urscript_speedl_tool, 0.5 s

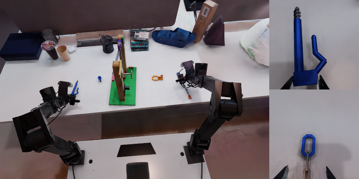R 294 819 597, -20 71 68, 96 1 28, 42. L -389 823 463, 14 71 69, 98 -1 -19, 28. Camera 863, -2 85 52, 100 2 0

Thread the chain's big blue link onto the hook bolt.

speedl(in_tool([0.002, -0.001, 0.070, -0.04, -0.11, 0.10]), a=5) # right
rq_move(131) # right
speedl(in_tool([0.000, 0.000, 0.000, 0.00, -0.01, -0.01]), a=5) # left
rq_move(255) # left
